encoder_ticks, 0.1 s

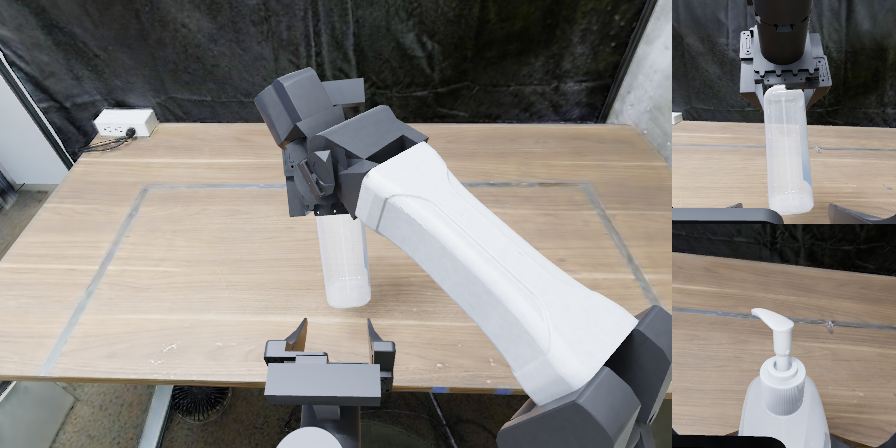R joints 40 126 136 -57 31 23, 455 35 243, 78 -2 -63, 3 -100 8, 66. L joints -61 82 26 64 -60 5, 289 34 191, 100 -1 7, -2 -100 3, 74. Camera 38 21 643, 69 3 -73, 2 -100 -2
2501,3483,3599,1395,2402,2311,66,1353,2981,2339,2781,1366,2104,74

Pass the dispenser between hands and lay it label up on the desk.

2491,3409,3572,1391,2391,2328,25,1353,3067,2374,2833,1352,2142,74
